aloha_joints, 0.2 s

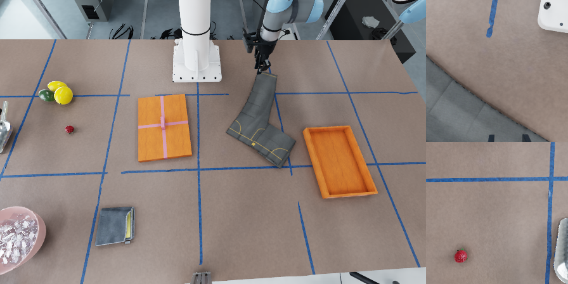R joints 83 -97 105 -92 141 9, 438 -711 219, -5 12 -99, -2 -99 -12, 88. L joints -3 -86 -135 -96 -91 -7, 148 289 119, 1 0 -100, -99 -16 0, 33. Camera 848 4 825, -42 6 -91, 5 100 4
[-0.059, -1.499, -2.348, -1.671, -1.583, -0.127, 0.37, 1.451, -1.689, 1.834, -1.603, 2.455, 0.160, 1.00]

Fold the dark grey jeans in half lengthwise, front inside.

[-0.297, -1.763, -2.176, -1.560, -1.756, -0.291, 0.37, 1.451, -1.689, 1.834, -1.603, 2.455, 0.160, 1.00]
